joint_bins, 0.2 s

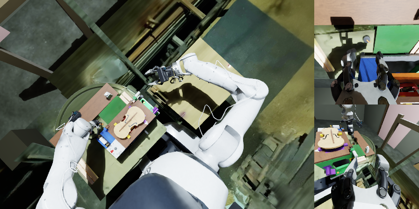R joints -88 -15 75 -94 -55 -43 -28, 420 -284 293, 50 85 -18, 86 -47 18, 50. L joints -17 -84 57 -66 -70 25 -34, 495 135 128, 9 0 -100, 0 -100 0, 54. Camera 231 -151 1132, 7 -8 -99, -73 -68 0

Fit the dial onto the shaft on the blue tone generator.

128 128 128 128 128 128 128 106 133 126 129 136 130 123 124 115
